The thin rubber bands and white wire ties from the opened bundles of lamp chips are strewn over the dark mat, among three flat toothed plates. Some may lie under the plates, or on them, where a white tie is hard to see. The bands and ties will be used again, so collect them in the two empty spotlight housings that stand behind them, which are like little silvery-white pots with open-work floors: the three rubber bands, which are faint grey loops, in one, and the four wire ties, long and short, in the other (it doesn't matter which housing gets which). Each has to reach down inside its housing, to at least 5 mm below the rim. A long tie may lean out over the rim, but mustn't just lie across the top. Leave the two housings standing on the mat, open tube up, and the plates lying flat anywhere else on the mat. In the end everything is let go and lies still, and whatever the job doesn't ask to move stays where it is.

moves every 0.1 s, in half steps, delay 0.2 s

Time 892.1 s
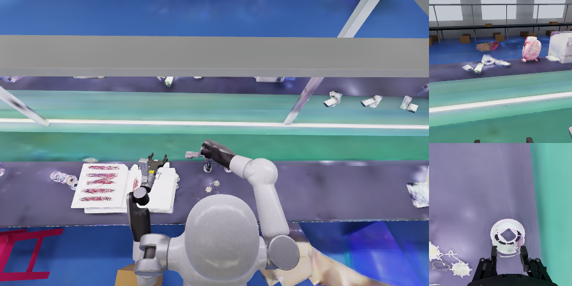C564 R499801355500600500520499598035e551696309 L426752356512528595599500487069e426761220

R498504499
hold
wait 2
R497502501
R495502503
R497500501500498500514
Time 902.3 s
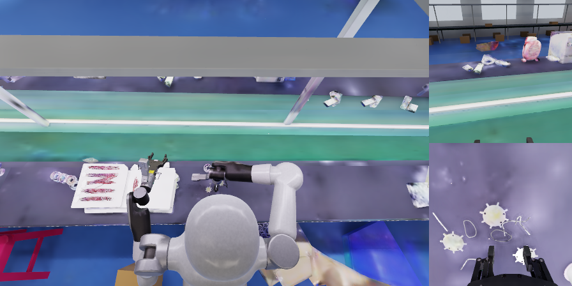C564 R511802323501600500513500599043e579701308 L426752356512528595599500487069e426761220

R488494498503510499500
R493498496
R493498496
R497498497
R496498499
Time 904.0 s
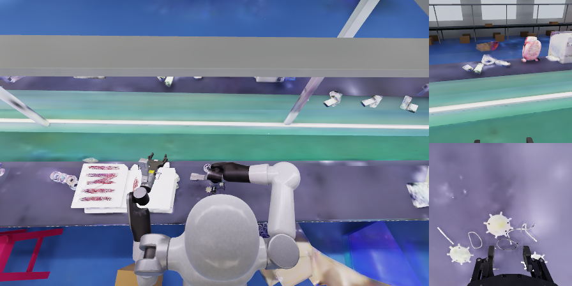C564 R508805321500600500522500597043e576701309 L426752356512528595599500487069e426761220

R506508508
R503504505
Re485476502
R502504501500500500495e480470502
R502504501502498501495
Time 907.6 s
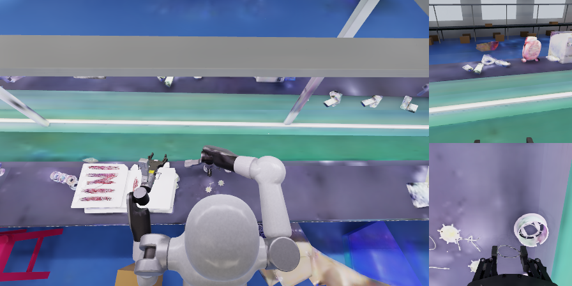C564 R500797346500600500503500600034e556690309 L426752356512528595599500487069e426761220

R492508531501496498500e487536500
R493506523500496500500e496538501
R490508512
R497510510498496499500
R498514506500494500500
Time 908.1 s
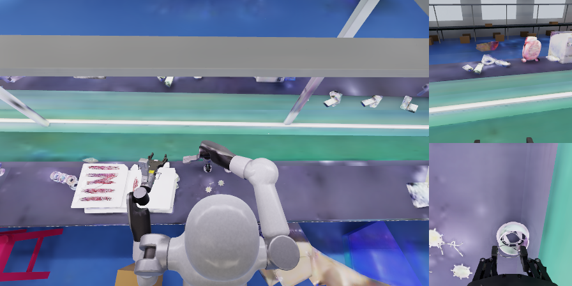C564 R497798353500600500498500600034e551696309 L426752356512528595599500487069e426761220

R499516502500494500500e502526501
R503516505500494500500e504528499
R500518500497496501500
R502510501
R503504499
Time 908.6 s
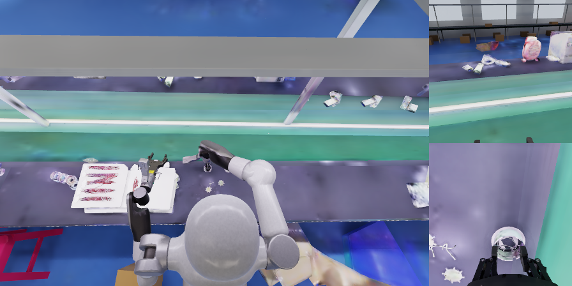C564 R496801355500600501493499600034e550700309 L426752356512528595599500487069e426761220

R503502499
hold
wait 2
R502502501498500499514
R502502501498500499511
R500502500500500500507
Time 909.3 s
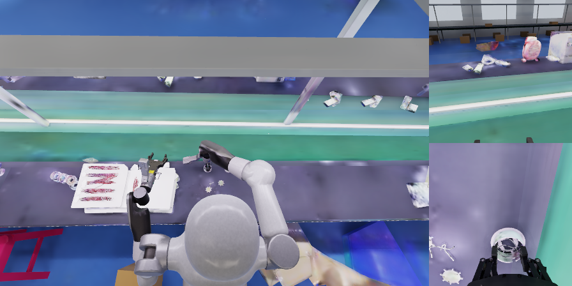C564 R496802355500600500492500600036e550701308 L426752356512528595599500487069e426761220

hold
hold
hold
R501486496
R502472492
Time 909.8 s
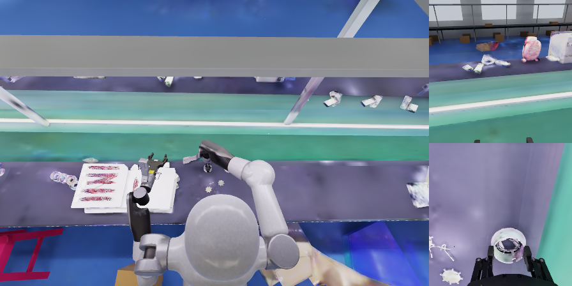C564 R496802355500600500492500600045e550701308 L426752356512528595599500487069e426761220

R508474467502490501478
R515482444502480501478
R515488444500482500485e555488507
R516498450500484500500e549502503
R510510440497486501500
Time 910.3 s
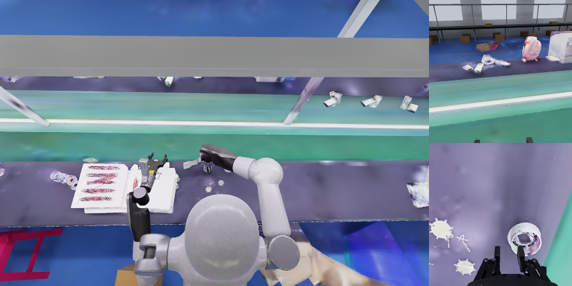C564 R499798347500600501484499599024e557696310 L426752356512528595599500487069e426761220

R513512445500486500500
R511508459500488500500
R507502479500494500500
R505502485500492500500
R505504483500490500500
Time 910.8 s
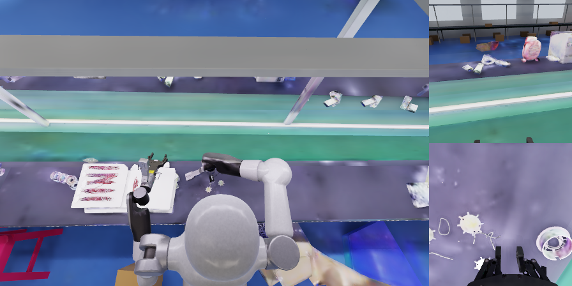C564 R501800336500600500473500596023e565696310 L426752356512528595599500487069e426761220

R508506482500492500500e517510499
R507506485502494501500e515510498
R504506480499494502500
R503504484500494500500
R504504487500494500500
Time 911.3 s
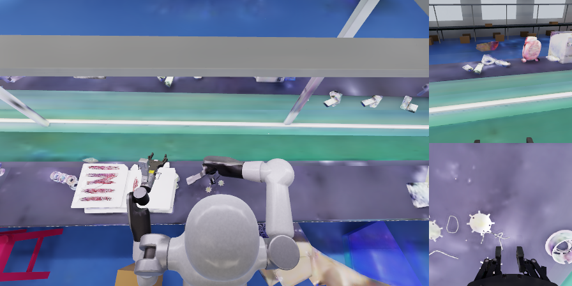C564 R503801332500600501467499594023e568696310 L426752356512528595599500487069e426761220

R504504487500494500500
R504504493
hold
hold
hold
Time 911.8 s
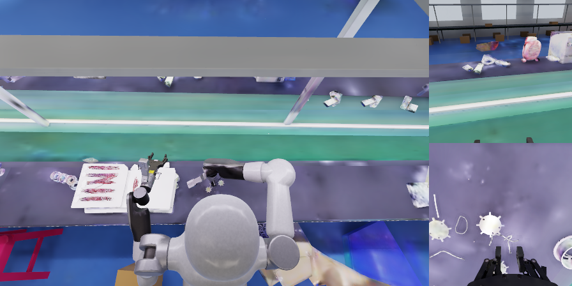C564 R503802329500600500463500593023e569696310 L426752356512528595599500487069e426761220

hold
R500514500
R500528500
R501530498
R499524497
R498518499
R499514497
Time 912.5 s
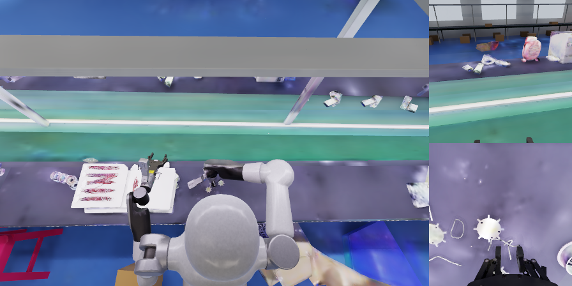C564 R504806329499600501463499593023e569699310 L426752356512528595599500487069e426761220

R499508497
R498504499
R498506499500498500495
R498506499500498500495e503516499
R498506499500500500494e503516499
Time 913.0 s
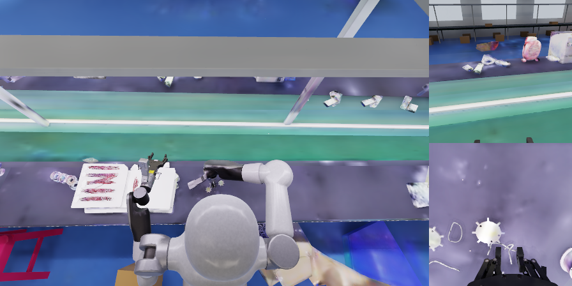C564 R503808329499600501463499593023e568700310 L426752356512528595599500487069e426761220

R501506498498502499494
R501504498500500500494
R501504498500500500494
R501496498500500500494
R501488498498500499495
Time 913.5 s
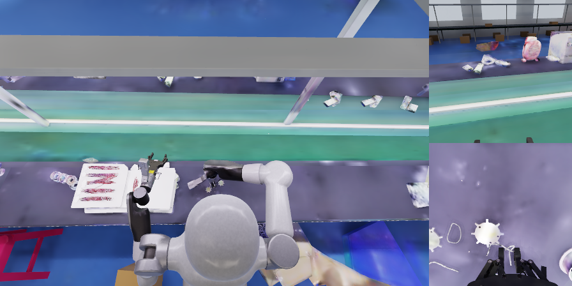C564 R503808329499600501462499593014e569701310 L426752356512528595599500487069e426761220

R501466498498500499495
R500448500500500500507
R499462504
R499484502
R499496497
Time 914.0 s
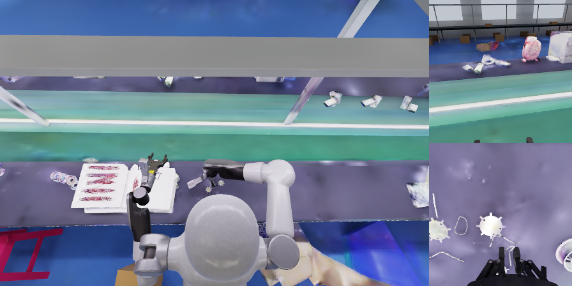C564 R503802329500600500462500592013e570698310 L426752356512528595599500487069e426761220

hold
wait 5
R513496511500488500500
R526492523500476500500
R548490540503478499500
R557490551503482499500
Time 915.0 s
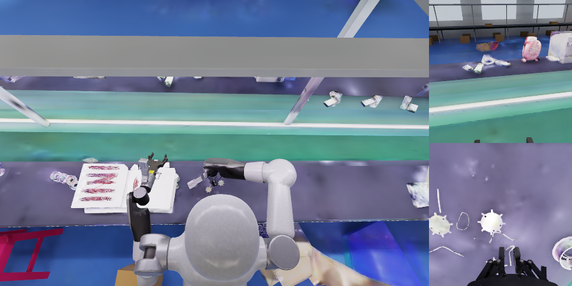C564 R504801329499600500456500590014e571696310 L426752356512528595599500487069e426761220

R559490552501484498500
R559492552501484498500
R561496553503482499500
R561498553503484499500
R540498533500492500500
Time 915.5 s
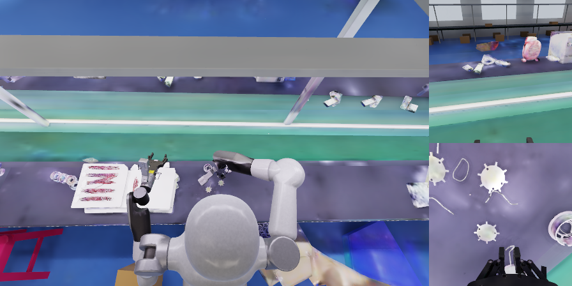C564 R516799339500600500441500581014e576691309 L426752356512528595599500487069e426761220

R535502530500492500500
R535504530500488500500
R539506531501490498500
R533506523501492498500e515514498
R526506519501494498500e515516498
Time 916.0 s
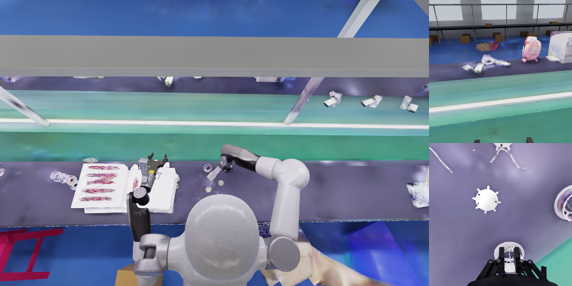C564 R526798348499600500431500572014e580690308 L426752356512528595599500487069e426761220

R517506514499496502500
R512508510500494500500
R510512507500492500500
R507516504500488500500
R505516504500488500500
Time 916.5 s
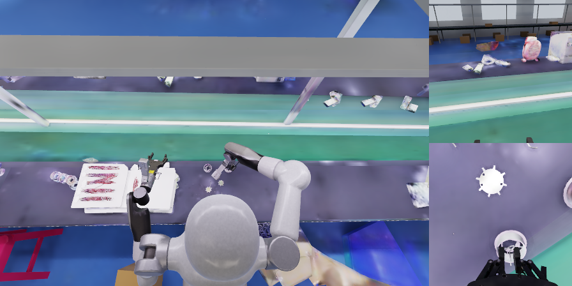C564 R531799352500600500427500568014e582692307 L426752356512528595599500487069e426761220

R505516504500490500500
R505512504500494500500
R504508501
hold
hold
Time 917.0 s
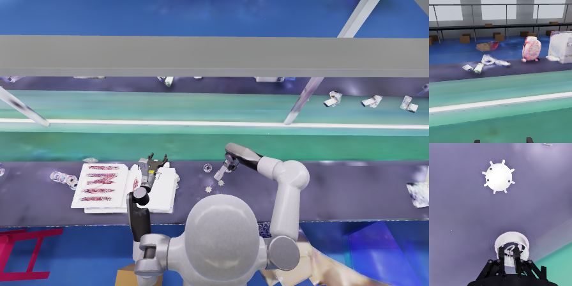C564 R532802353500600500421500562014e582694308 L426752356512528595599500487069e426761220

hold
R501502503501498498514
R499500502501500498511
R500500500500500500507
hold
hold
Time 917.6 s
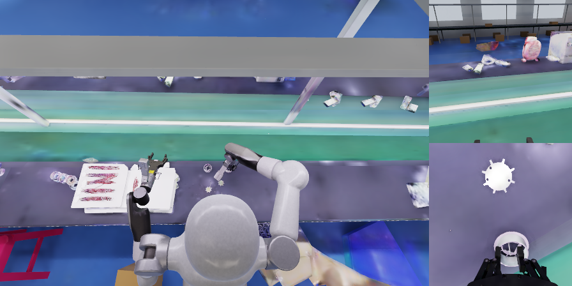C564 R532803353500600500421500561024e581694308 L426752356512528595599500487069e426761220

hold
R497484495
R495468490
R478470470500492500517
R465482451500482500517
R462488446500480500512
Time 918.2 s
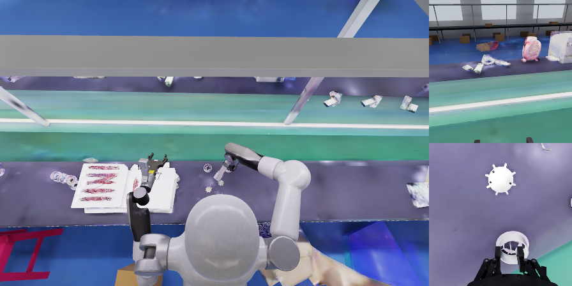C564 R531800351500600500421500561027e582692307 L426752356512528595599500487069e426761220

R460492448502480501500
R457496444502480501500
R456498440500480500500
R456500440500480500500e488506505
R454504439500480500500e486510504
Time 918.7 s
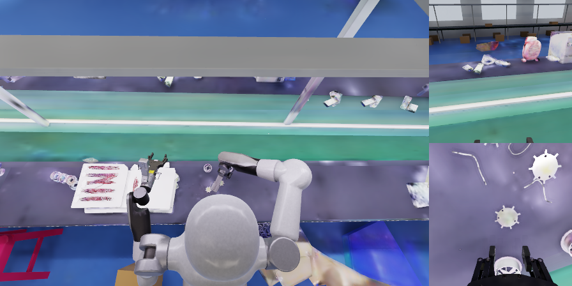C564 R522798337500600500412500547041e581688307 L426752356512528595599500487069e426761220

R455508436498480499500
R457510436500478500500
R460510441500480500500
R466508449498484499500
R470506461500486500500
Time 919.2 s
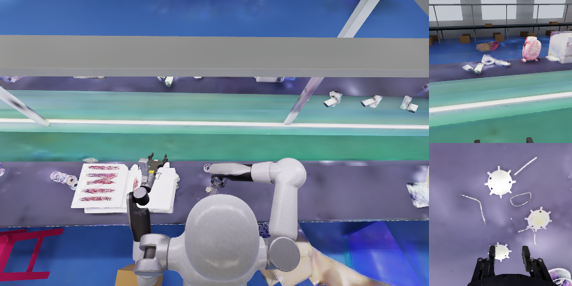C564 R512799322501600500405501531041e576689308 L426752356512528595599500487069e426761220

R477506468500488500500
R481504473499488502500
R484502478499490502500
R487502481500492500500
R486502483500494500500
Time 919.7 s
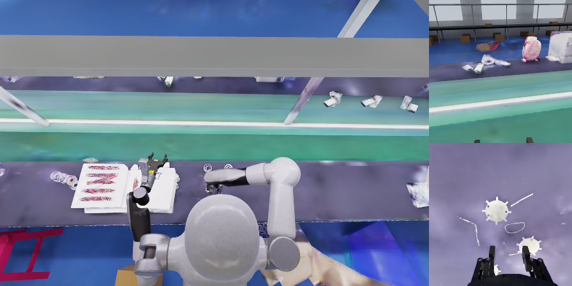C564 R507801314501600500402501521041e572690309 L426752356512528595599500487069e426761220

R488502486500494500500e497516501
R490502486500494500500e499516502
R490502484500494500500
R493502489
R494500494
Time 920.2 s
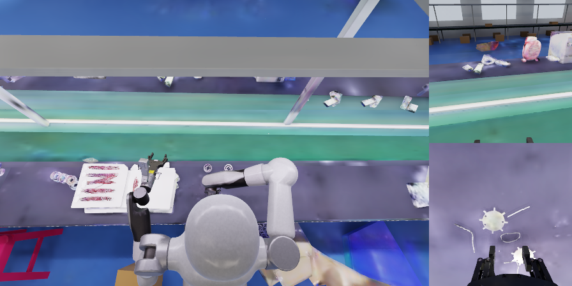C564 R504802311501600500401501515041e570692310 L426752356512528595599500487069e426761220

hold
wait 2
R498514499
R499528502
R502530501
R500524500
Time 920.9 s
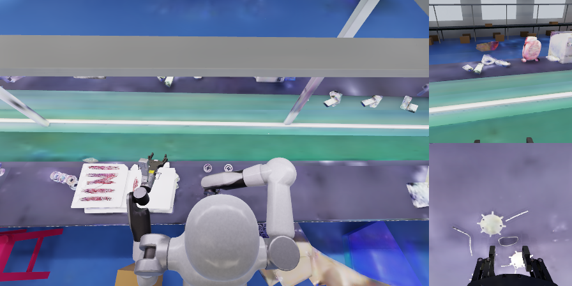C564 R503803310501600500401501514041e569693310 L426752356512528595599500487069e426761220

R500516500e504522499
R500512500e508522500
R500508500
R502504501
R502504501500500500495
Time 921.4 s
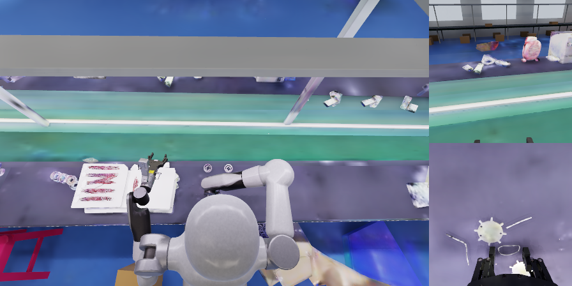C564 R503808310501600500401501514041e569698310 L426752356512528595599500487069e426761220

R502504501500500500495
R504504501500500500494
R504504501498500499494
R504496501498500499494
R506488500500502500494
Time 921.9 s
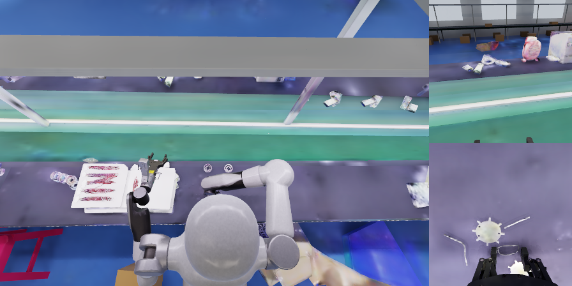C564 R502808310500600500401500513035e569698310 L426752356512528595599500487069e426761220

R502464501500500500494
R497446501500500500495
R494460505502500501495e513484500
R497484503502500501507
R496498499
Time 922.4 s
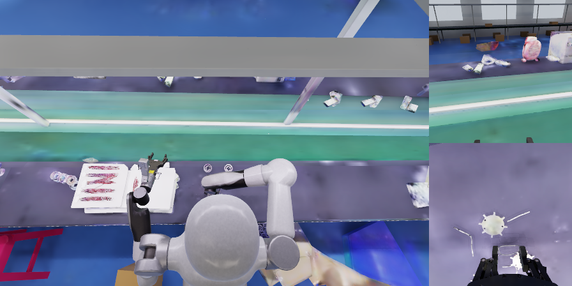C564 R504803309501600499401501514032e570695310 L426752356512528595599500487069e426761220

hold
R497498501
R497498501
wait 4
R497496516499510502500
R496494532499520502500
R495492557500522500500
R494490567500520500500
